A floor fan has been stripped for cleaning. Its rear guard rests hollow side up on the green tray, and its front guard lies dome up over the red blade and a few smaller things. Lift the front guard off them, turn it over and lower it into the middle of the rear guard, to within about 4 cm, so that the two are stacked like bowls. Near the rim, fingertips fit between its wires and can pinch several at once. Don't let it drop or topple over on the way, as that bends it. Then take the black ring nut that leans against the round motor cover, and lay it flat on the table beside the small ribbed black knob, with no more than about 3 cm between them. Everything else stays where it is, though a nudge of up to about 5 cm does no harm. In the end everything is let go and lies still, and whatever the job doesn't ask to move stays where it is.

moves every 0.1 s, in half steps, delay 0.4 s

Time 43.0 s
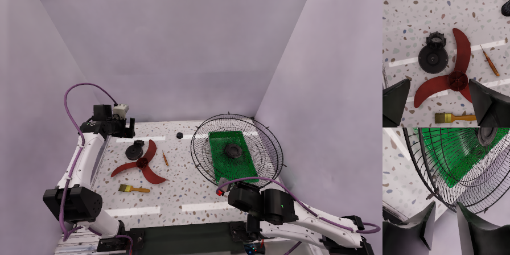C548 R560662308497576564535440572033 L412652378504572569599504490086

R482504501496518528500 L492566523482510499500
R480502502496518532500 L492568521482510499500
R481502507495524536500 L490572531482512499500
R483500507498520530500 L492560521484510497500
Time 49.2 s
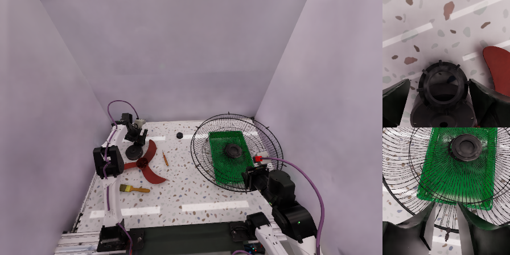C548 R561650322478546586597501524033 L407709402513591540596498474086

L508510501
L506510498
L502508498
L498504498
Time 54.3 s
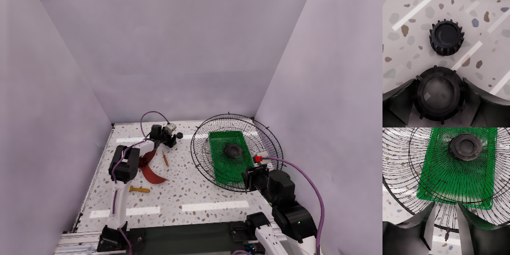C548 R561650322478547586597501524033 L467711411553554565578500437068

L517502493500504494490
L515502493500504494490
L513502493
L508502495
L504502496
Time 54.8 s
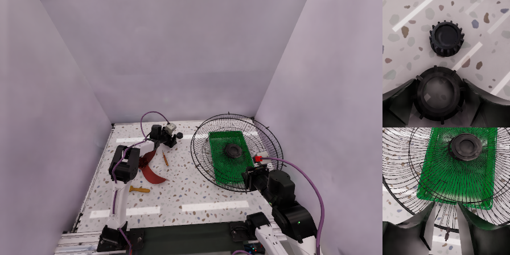C548 R561650322478547586597501524033 L467711411554553566578500437068

hold
hold
hold
hold
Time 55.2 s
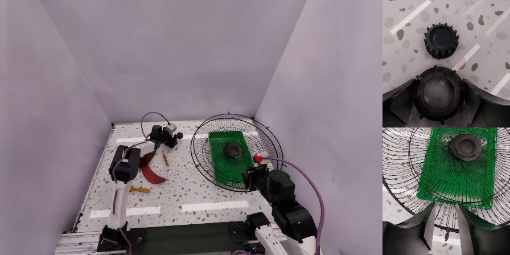C548 R561650322478547586597501524033 L469711410556552565577498436068

L498502500498500502518
L498502500498500502518
L498502500498500502517
L496502500
L496502500
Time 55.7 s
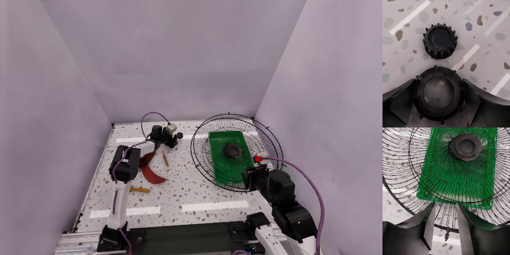C548 R561650322478547586597501524033 L469711410556552565576498436075

L496502500
L496502500
L496476500
L496450500
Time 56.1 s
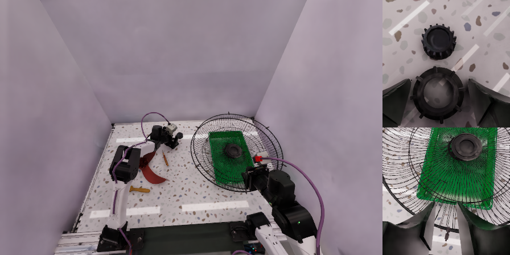C548 R561650322478547586597501524033 L469711410556552565576498435084

L493410491
L491372483
L488332477506500500500
L493336491514500497500
L490320495518498497500
L494362504518498497500
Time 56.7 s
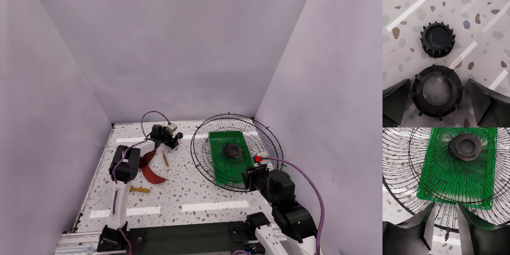C548 R561650322478547586597501524033 L469711407555557561576495435084

L494400502514500497500
L493424508514498497500
L495434510514500497500
L495432512516500497500
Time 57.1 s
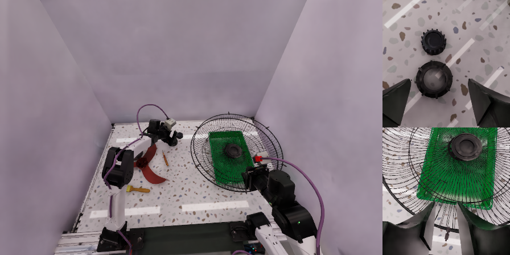C548 R561650322478547586597501524033 L468693404555557561576495435084

L495430516518500497500
L499432516518500497500
L501440514516500497500
L501458512512500499500
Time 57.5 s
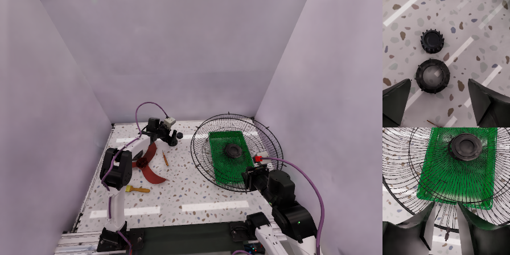C548 R561650322478547586597501524033 L468693403555558560576494435084

L499484510506500498500
L500506506
L500514502
L500514502
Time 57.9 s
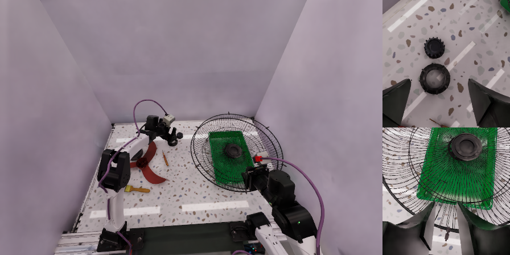C548 R561650322478547586597501524033 L468684405556553564576497435084

L498516500
L498516500
L498518498
L498518498
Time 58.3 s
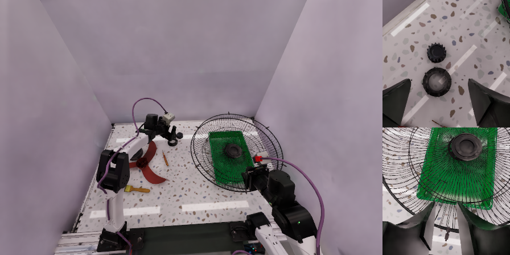C548 R561650322478547586597501524033 L468682405556552565576498435084

L498516498
L498518498
L498516498
L498516498
L500516498
L500514496
L500508496
L500504496
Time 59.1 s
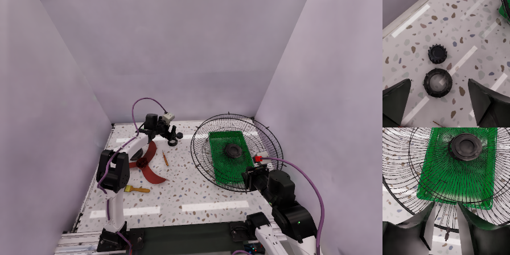C548 R561650322478547586597501524033 L468682406556551565576498435084

hold
hold
hold
hold
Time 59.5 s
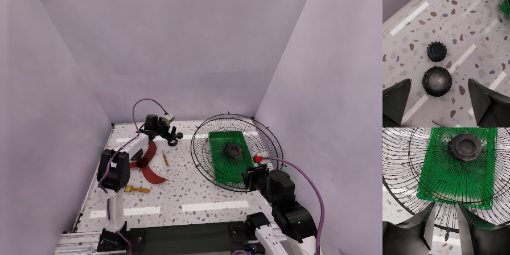C548 R561650322478547586597501524033 L468684405556552564576498435084

done
